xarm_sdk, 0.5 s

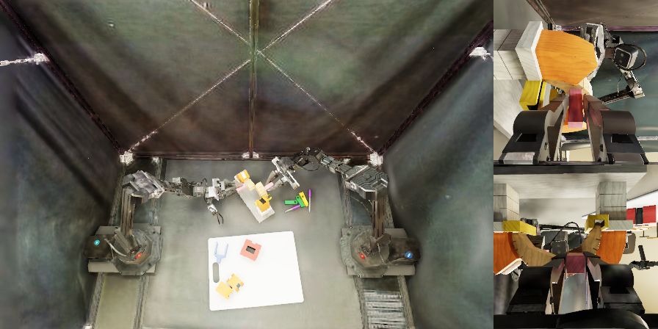R 241 -71 112, -54 77 -35, -82 -57 1, 16. L 243 45 111, 7 -100 2, -1 2 100, 16. Camera -210 14 1247, 44 1 -90, 1 -100 0
right.set_servo_cartesian([240.9, -70.6, 112.0, 177.9, 69.7, -57.4])
right.set_gripper_position(235)
left.set_servo_cartesian([242.9, 45.4, 111.5, 88.7, -0.4, 4.2])
left.set_gripper_position(233)

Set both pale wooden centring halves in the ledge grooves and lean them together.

right.set_servo_cartesian([234.6, -62.3, 111.4, 178.8, 69.7, -56.4])
right.set_gripper_position(0)
left.set_servo_cartesian([243.0, 45.4, 111.5, 88.7, -0.3, 4.2])
left.set_gripper_position(0)
